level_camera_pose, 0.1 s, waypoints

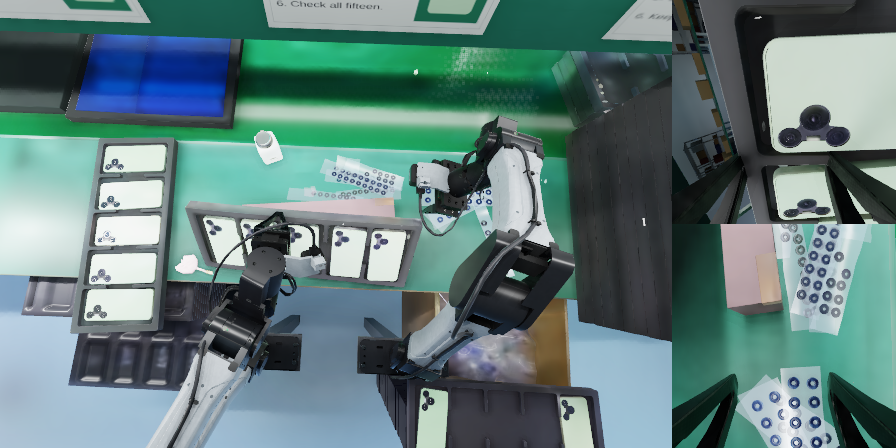R 217 702 214, -42 91 0, 6 3 100, 74. L -114 635 120, 6 59 81, -8 81 -58, 66. Camera 780, 0 98 20, 100 0 0
R554675303458591500506503600074 L471659280506559581492581442066

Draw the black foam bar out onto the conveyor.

R551677304456590497497502600075 L471657280505556583493583444025
